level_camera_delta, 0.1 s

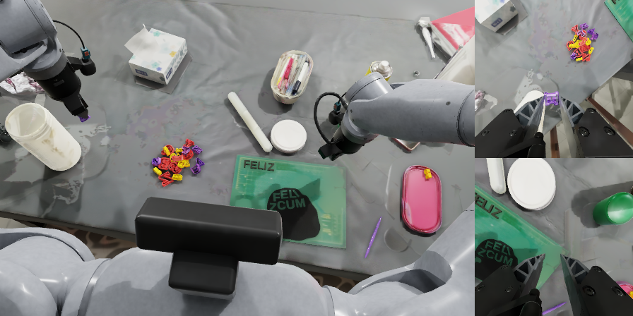R 251 784 376, -2 100 4, 88 0 47, 25. L -351 649 417, 0 100 -2, 58 -2 -82, 24. Camera 864, 0 90 43, 100 0 0

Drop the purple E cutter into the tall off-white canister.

R427503505501494501499 L444468502502486501497
